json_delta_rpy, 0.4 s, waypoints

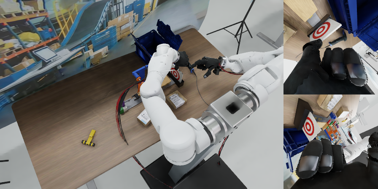R 307 -267 216, -23 93 -29, -96 -26 -8, 73, tips -44 -98 194, -37 -194 194, -19 -128 102, 4 -122 105, 16 -120 95. L 440 -245 173, 4 -2 -100, 1 -100 2, 25, tips -17 116 193, -19 156 196, -21 118 118, -1 114 120, 10 115 110. Camera -109 453 1187, 43 -31 -85, -58 -81 0

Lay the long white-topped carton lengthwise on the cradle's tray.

{"right": {"position": {"x": 0.2, "y": 0.0, "z": 0.1}, "rotation": {"roll": 0.0, "pitch": -0.1, "yaw": 0.0}, "grip": 0.78, "thumb": {"thumb_x": -0.1, "thumb_y": 0.8, "thumb_z": 0.0}, "index": {"index_x": -0.4, "index_y": -0.4, "index_z": -0.1}}, "left": {"position": {"x": 0.9, "y": 2.7, "z": 0.7}, "rotation": {"roll": -0.2, "pitch": 0.0, "yaw": 0.1}, "grip": 0.30, "thumb": {"thumb_x": 0.6, "thumb_y": 0.6, "thumb_z": -0.2}, "index": {"index_x": 0.4, "index_y": -0.7, "index_z": -0.3}, "ring": {"ring_x": 0.0, "ring_y": 0.0, "ring_z": 0.1}, "little": {"little_x": 0.0, "little_y": 0.0, "little_z": 0.1}}}
